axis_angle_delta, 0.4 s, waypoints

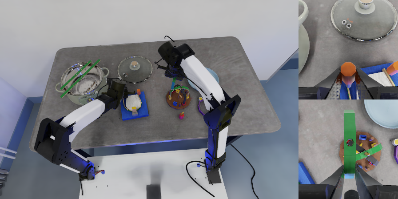R 385 -151 224, 32 -14 -94, -43 -90 -1, 13. L 395 133 129, 74 -4 -67, -6 -100 -1, 18. Camera -118 -3 891, 50 -2 -87, -7 -100 -2

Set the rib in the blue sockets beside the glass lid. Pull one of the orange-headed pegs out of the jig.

right position: 2.8 3.0 -0.4; rotation: -0.03 0.07 1.00 11.9; gripper: 0.0
left position: -2.0 1.4 -0.1; rotation: 0.02 1.00 0.06 11.6; gripper: 0.0
